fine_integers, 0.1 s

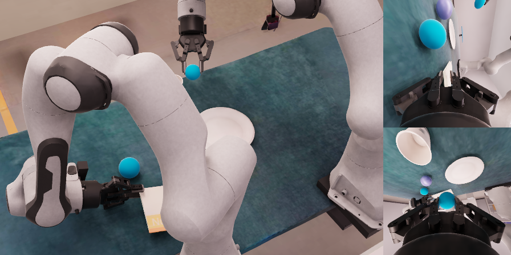R 509 -11 188, -69 39 -61, -52 -86 4, 37. L 272 311 53, -19 -93 -31, -17 -29 94, 22. Camera -459 564 1118, 59 -35 -73, -51 -86 0
50921,-1071,18776,-25493,7376,12682,3743,27215,31122,5335,18693,-2906,-639,2166

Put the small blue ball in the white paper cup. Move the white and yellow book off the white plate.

50983,-1136,18645,-25540,7422,12669,45,27262,30704,3963,20279,-2430,-1028,2162
